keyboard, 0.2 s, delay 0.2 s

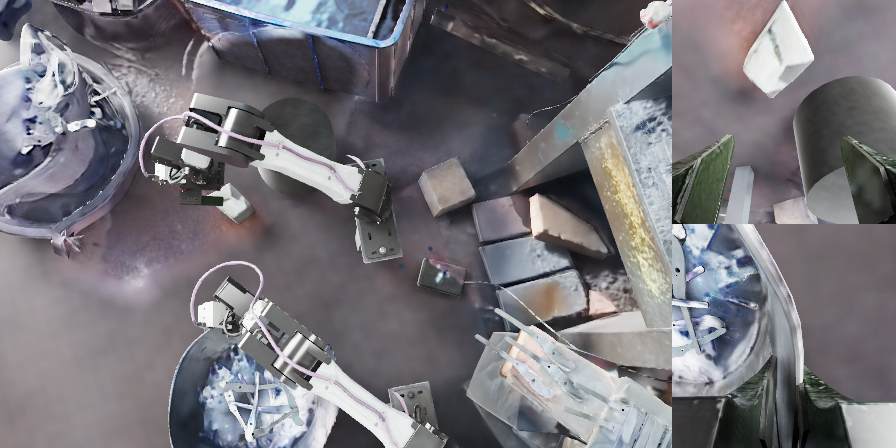R -213 1419 21, -41 90 -13, -5 11 99, 14. L -293 1345 364, -19 98 2, 1 -2 100, 87. Camera 1571, 0 98 19, 100 0 0

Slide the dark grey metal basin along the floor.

R> d5 f1 w6 k1 e1 x14
